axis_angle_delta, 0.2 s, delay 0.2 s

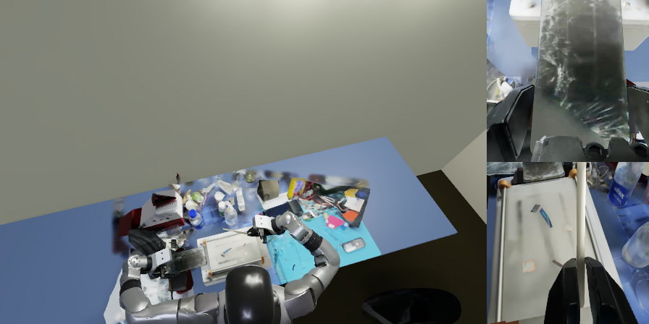R 255 -15 163, -1 81 -59, 100 1 0, 7. L 178 276 105, 14 -67 -73, -98 -20 -1, 72. Camera -87 11 1150, 56 -2 -82, -6 -100 -2

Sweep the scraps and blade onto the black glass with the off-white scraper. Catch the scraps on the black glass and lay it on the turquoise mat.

right position: 0.1 -0.3 -0.6; rotation: -1.00 0.01 -0.07 12.1; gripper: 0.0
left position: 0.1 -0.3 0.1; rotation: 0.02 -0.91 -0.42 0.2; gripper: 6.0
